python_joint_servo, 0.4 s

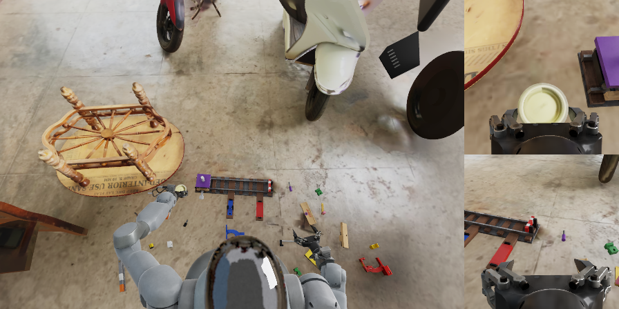R joints -107 78 56 114 8 -14 -33, 297 -338 240, 78 20 -59, 24 -97 -1, 97. L joints 20 -49 52 -49 -82 16 -5, 569 370 42, 49 -4 -87, -9 -100 0, 77. Camera 46 17 1541, 47 1 -88, 0 -100 -1
right.servo_j([-1.867, 1.363, 0.981, 1.988, 0.148, -0.253, -0.570])
right.gripper.move(0.097)
left.servo_j([0.345, -0.849, 0.904, -0.861, -1.431, 0.288, -0.083])
left.gripper.move(0.077)

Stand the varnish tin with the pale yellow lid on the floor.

left.servo_j([0.344, -0.854, 0.904, -0.850, -1.429, 0.284, -0.076])
left.gripper.move(0.036)
